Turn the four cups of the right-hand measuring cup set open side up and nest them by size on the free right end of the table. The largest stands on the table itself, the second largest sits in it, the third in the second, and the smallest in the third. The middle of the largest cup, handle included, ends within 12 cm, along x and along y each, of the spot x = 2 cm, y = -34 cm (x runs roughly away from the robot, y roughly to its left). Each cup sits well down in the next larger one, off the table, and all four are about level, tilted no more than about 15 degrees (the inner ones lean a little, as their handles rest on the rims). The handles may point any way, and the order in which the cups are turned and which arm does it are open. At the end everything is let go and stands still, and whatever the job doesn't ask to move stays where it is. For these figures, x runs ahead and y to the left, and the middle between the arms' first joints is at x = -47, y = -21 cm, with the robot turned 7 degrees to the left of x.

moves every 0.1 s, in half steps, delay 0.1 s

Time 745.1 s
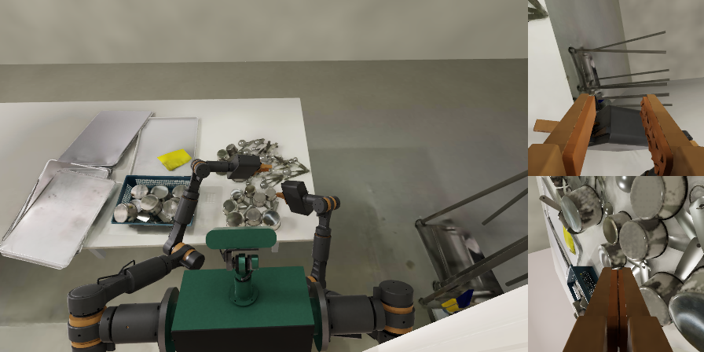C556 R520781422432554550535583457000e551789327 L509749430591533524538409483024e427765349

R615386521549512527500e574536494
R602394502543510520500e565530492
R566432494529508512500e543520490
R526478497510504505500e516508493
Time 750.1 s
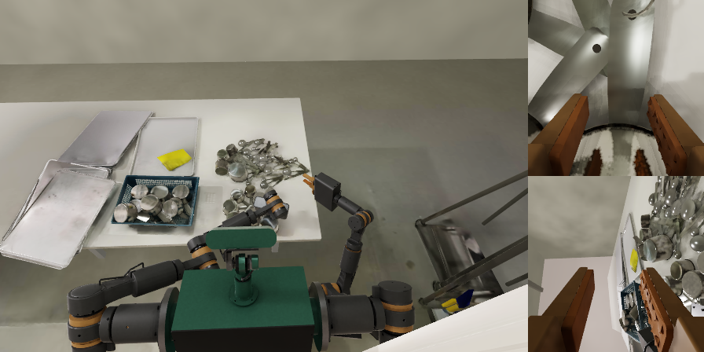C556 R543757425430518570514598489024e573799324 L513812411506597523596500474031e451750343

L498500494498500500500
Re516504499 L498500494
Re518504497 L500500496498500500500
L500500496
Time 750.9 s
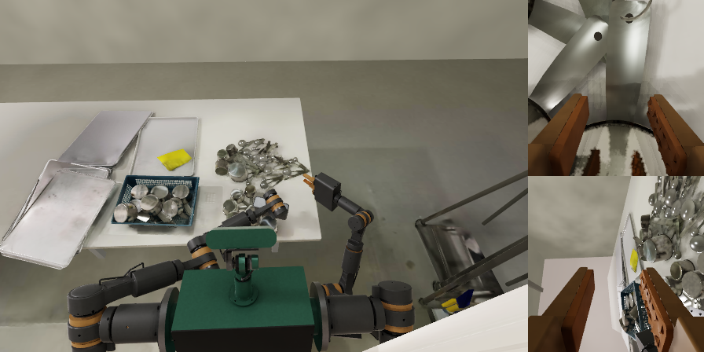C556 R543757425430518570514598489024e575799324 L513811409506598521596500474031e451750343

L498500496498500500500
L500500496
L500500496498500502500
Re514502499 L500500494496500502500e500490506
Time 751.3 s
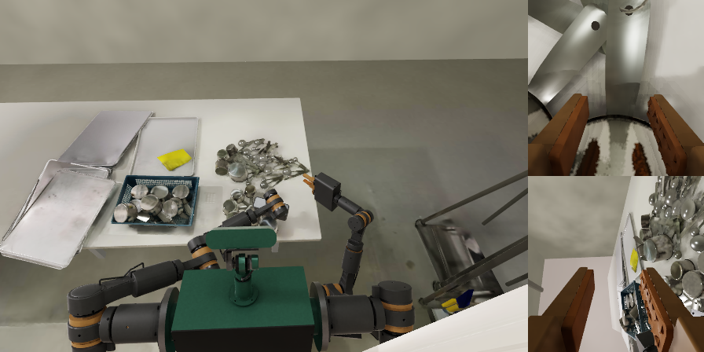C556 R543757425430518570514598489024e576800324 L513811407505598519596500474031e451750343

Re516504499 L498500494
hold
hold
hold
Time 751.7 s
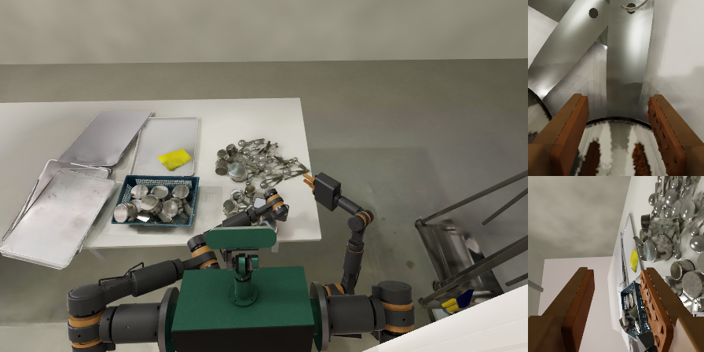C556 R543757425430518570514598489024e577800324 L513811407505598517596500473031e451748344

hold
L502506500496506500500
L504512502494512502500
L502508504496510502500
L500504502
L498506502
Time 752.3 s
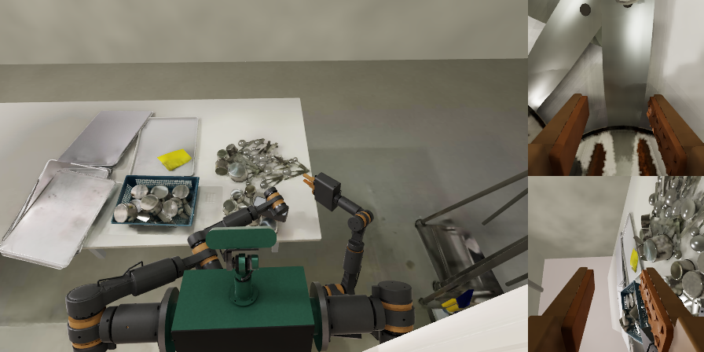C556 R543757425430518570514598489024e578800324 L512814407504599514595500468031e452744345

L500506500
L500502500500500500492
L500500500500500500492
L500500500500500500484
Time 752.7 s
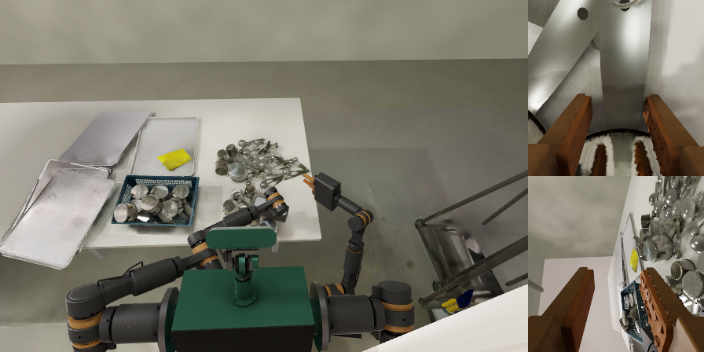C556 R543757425430518570514598489024e578800324 L513814407505599514594500467026e452744345

L500500500500500500484
L500500500500500500487
L500500500500500500492
L500500500500500500492
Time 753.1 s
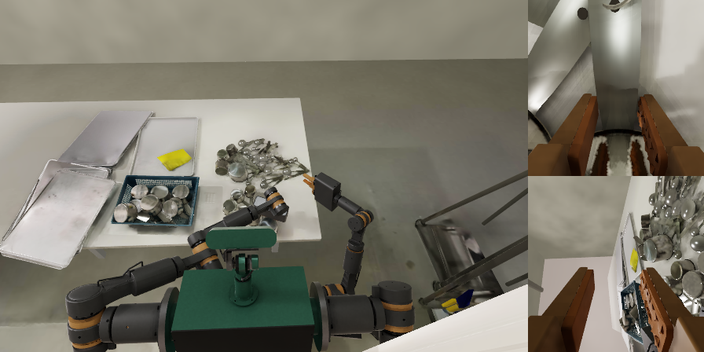C556 R543757425430518570514598489024e578800324 L513814407505599514594500467021e452744345

L500488500500500500492
L500476500
L500486500
L500486498
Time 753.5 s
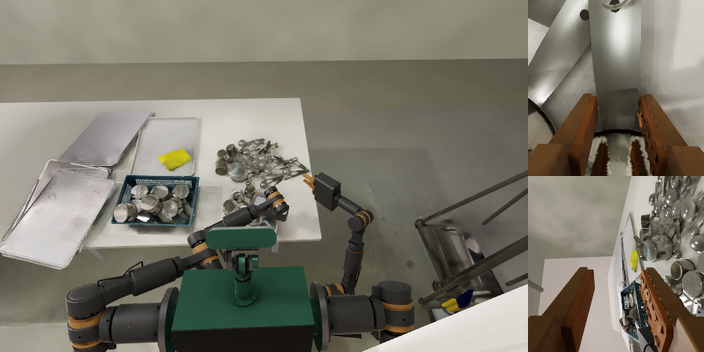C556 R543757425430518570514598489024e578800324 L513812407505599514594500467021e452744345

L500476496502500500490
L500472496
L500474496502500498490
L498474498
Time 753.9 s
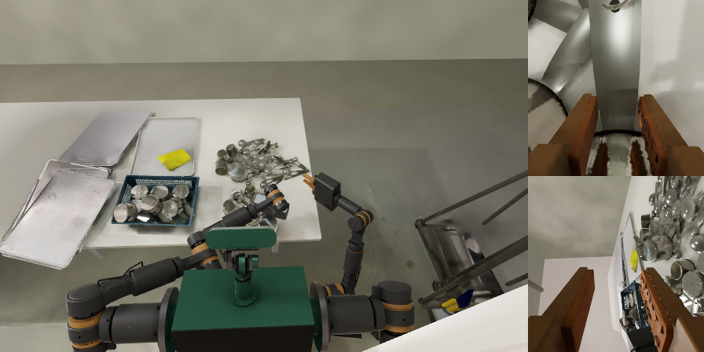C556 R543757425430518570514598489024e578800324 L513806407505599515594500467021e451745345

L498476496502500498490
L500474496
L500482498
L500492500
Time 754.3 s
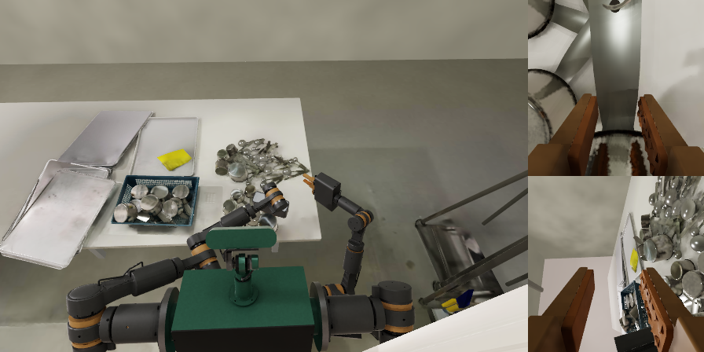C556 R543757425430518570514598489024e578800324 L512800406506598517594500467021e450747345

hold
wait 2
L510502495498500494490e498508498
L537504478487498475490e494520496
L568498462473496450490e490530493
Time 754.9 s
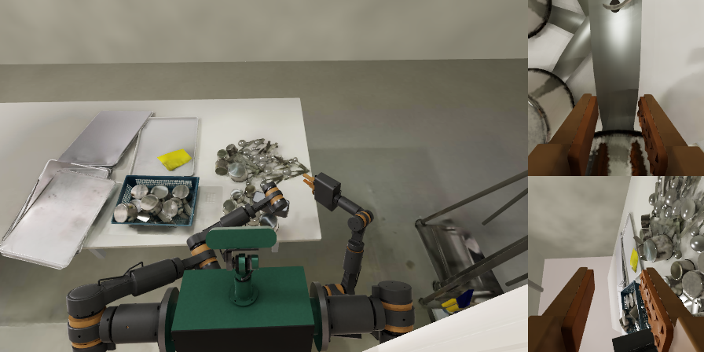C556 R543757425430518570514598489024e578800324 L515800404511598515594494467021e450748344

L586478463464490432490e485538489
L590446475459482418490e485542485
L574410502459476410490e483550479
L540386536463468408490e481552477
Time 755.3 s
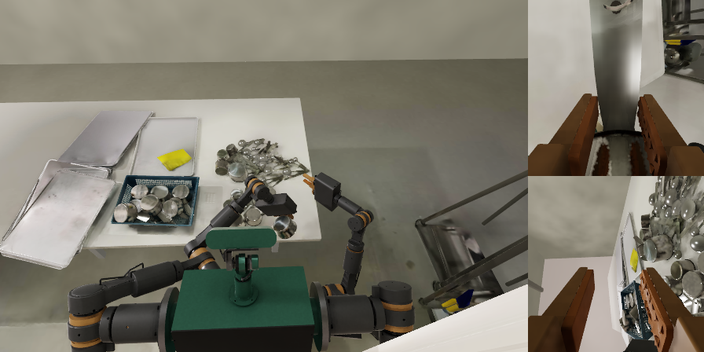C556 R543757425430518570514598489024e578800324 L533790398562578493577437485021e447757341

L494378568469460412490e484552471
L453386587474458420490e486548471
L429408588480462435490e487538475
L426436574487468451490e491528479
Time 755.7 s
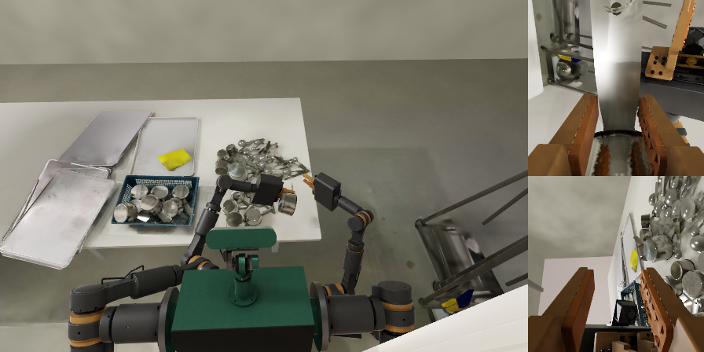C556 R543757425430518570514598489024e578800324 L531764413597523505521404518021e444766336

L447468543493480474490e497518486
L479492515496492492490e498506494
hold
hold
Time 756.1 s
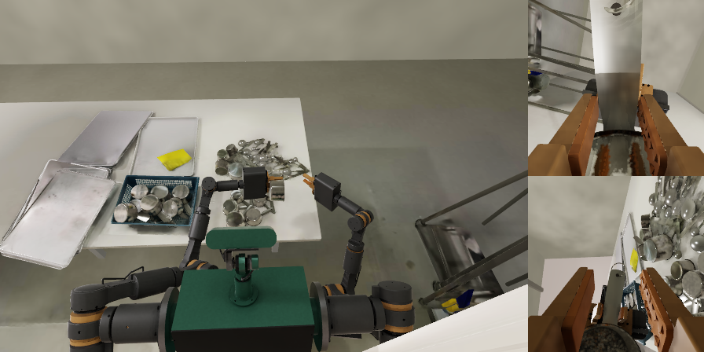C556 R543757425430518570514598489024e578800324 L521758421598506517502403524021e442770334

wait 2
R492496492504496500500e502502496
R469484474510486505500e503504488
R448470455515476511500e503508480
R441460441521472517500e506510472
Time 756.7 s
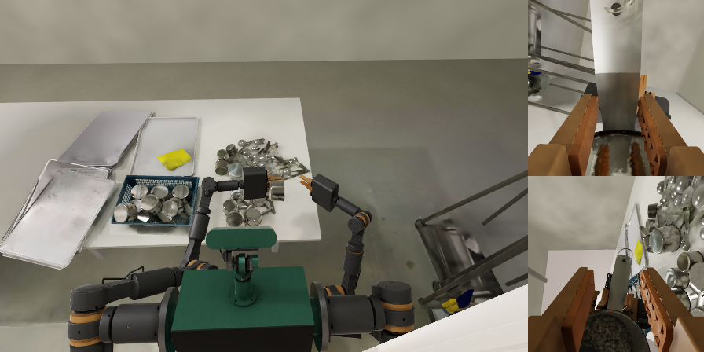C556 R538754421424512564512599495024e578801322 L521758421598506517502403524021e442770334

R448458435521472519500e506512470
R461464442517478515500e503508476
R478476465511488511500e503506484
R493492488504496504500e502502494
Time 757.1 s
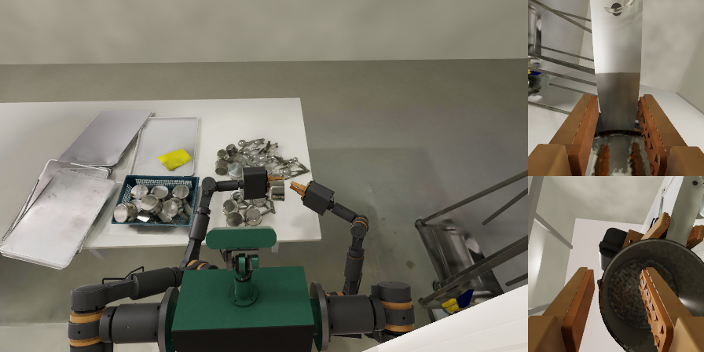C556 R528745409414493550499599511024e579802317 L521758421598506517502403524021e442770334

hold
hold
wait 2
R478500497e486498495
R442498493500504496500e457496486
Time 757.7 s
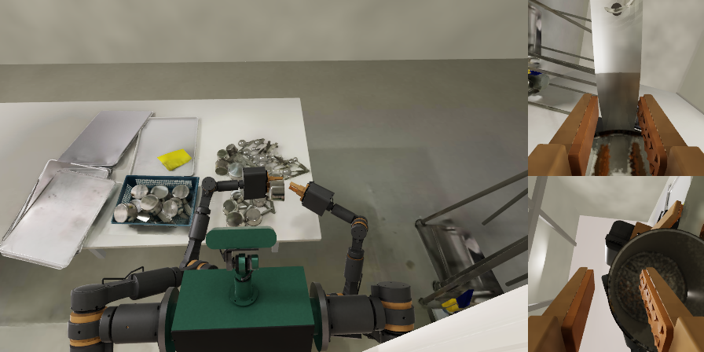C556 R527745408413492549498599512024e578803316 L521758421598506517502403524021e442770334

R436496492e453494485
R468494492e476496493
R494500498
hold
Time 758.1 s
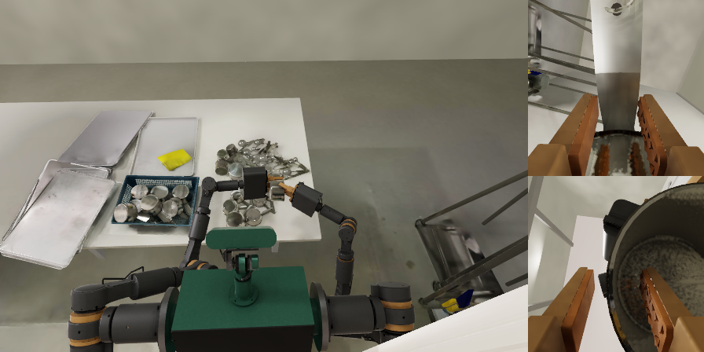C556 R517744406414493550499599512024e572802314 L521758421598506517502403524021e442770334

hold
hold
R500500500500500500492
R500500500500500500492
R500500500500500500487
